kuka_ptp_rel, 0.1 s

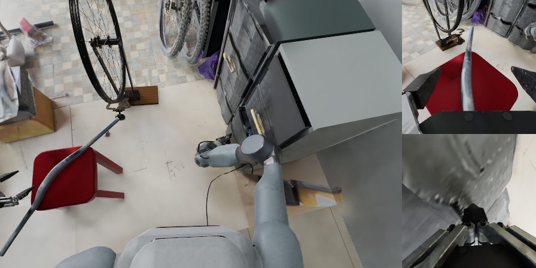R joints 8 80 -111 71 -54 -11 -78, 550 -261 166, 61 -60 -53, 16 74 -65, 0. L joints 11 26 66 -73 -91 -22 75, 265 604 491, 68 -55 -49, -56 -82 13, 101. Camera 151 4 1300, 33 -7 -94, -3 -100 6

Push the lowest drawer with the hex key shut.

R: PTP_REL {A1 -0.20, A2 0.76, A3 0.22, A4 -0.35, A5 0.39, A6 0.10, A7 -0.77}
L: GRIP(101.4)
